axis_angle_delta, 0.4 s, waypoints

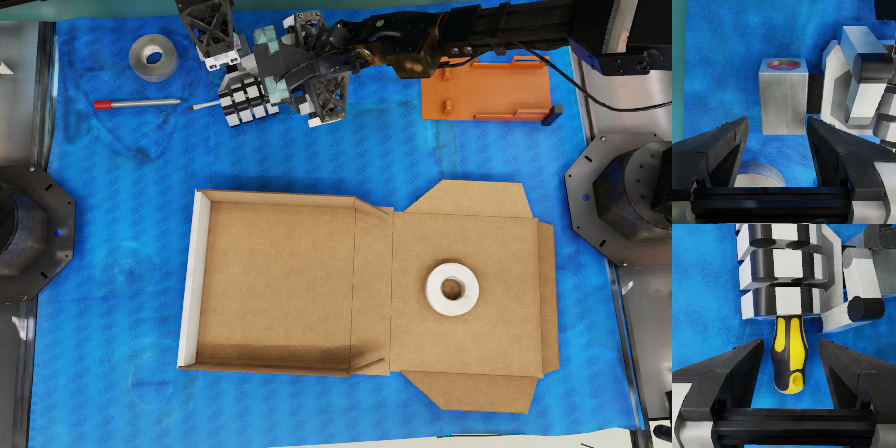R 208 41 29, 19 54 -82, 92 19 34, 40. L 273 144 47, 2 -1 -100, -97 -26 -1, 40. Camera -170 -7 771, 20 -1 -98, -6 -100 0

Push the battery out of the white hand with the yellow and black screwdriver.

right position: 0.1 0.3 -0.3; rotation: 0.40 -0.74 0.55 0.3; gripper: 3.9
left position: -0.3 0.3 -1.2; rotation: 0.78 0.62 -0.07 1.5; gripper: 4.1
